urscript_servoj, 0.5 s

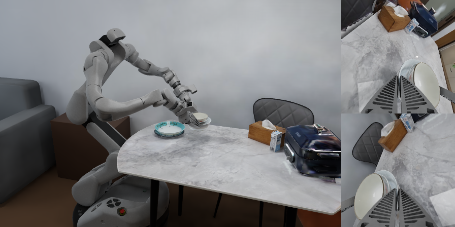R joints -18 -47 -45 -115 117 -36 -43, 531 46 132, 43 60 -67, 24 -80 -56, 6. L joints 73 63 -4 -137 -119 13 47, 492 190 136, 69 -28 -67, 22 -80 56, 5. Camera 992 -1659 851, -33 88 -34, 94 35 0
servoj([-0.3162, -0.8217, -0.7876, -2.0099, 2.0476, -0.6207, -0.7418]) # right
rq_move(243) # right
servoj([1.2796, 1.0998, -0.0680, -2.3982, -2.0768, 0.2350, 0.8247]) # left
rq_move(244) # left

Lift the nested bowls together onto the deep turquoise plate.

servoj([-0.4350, -0.8837, -0.7706, -2.2047, 2.0579, -0.5424, -0.8127]) # right
rq_move(255) # right
servoj([1.6711, 1.0375, -0.3317, -2.5439, -2.0060, 0.2188, 0.7892]) # left
rq_move(255) # left
